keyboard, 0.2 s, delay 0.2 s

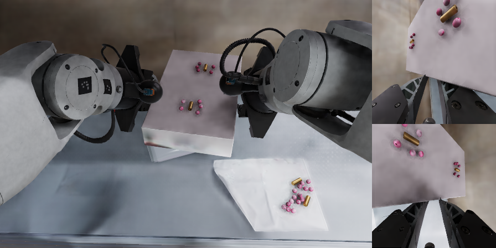R 93 372 416, -20 73 66, 15 -64 75, 27. L -72 369 447, 39 62 69, -11 77 -63, 22. Camera 444, -3 73 69, 100 4 0

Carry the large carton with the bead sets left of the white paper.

R> a48 s8 q2 x1 L> a48 s14 q2 x1
